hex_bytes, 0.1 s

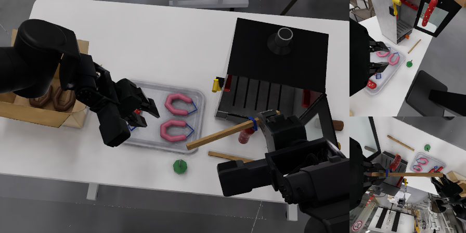R 177 605 235, -9 70 71, -25 -71 66, 10. L -64 742 297, 54 84 -4, -78 48 -41, 33. Camera 894, 0 93 37, 100 0 0

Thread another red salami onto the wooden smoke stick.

800800800800800800FFF7AD81680D7577BF87DB2D
